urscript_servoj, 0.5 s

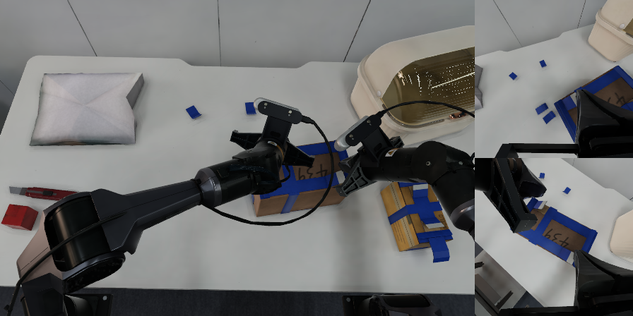R joints 1 70 -46 21 47 -51, 279 -245 214, 38 31 -87, 64 -77 1, 0. L joints -62 117 -94 41 44 -64, 337 -103 211, 64 -22 -74, -34 -94 -1, 0. Camera -8 -8 845, 43 -2 -90, -1 -100 2
servoj([0.0089, 1.2202, -0.8065, 0.3733, 0.8171, -0.8840]) # right
rq_move(255) # right
servoj([-1.0785, 2.0389, -1.6331, 0.7243, 0.7745, -1.1223]) # left
rq_move(255) # left

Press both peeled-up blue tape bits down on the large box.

servoj([-0.0089, 1.2571, -0.6839, 0.4498, 0.6878, -0.9980]) # right
servoj([-1.0828, 2.0714, -1.5494, 0.8167, 0.6885, -1.2421]) # left
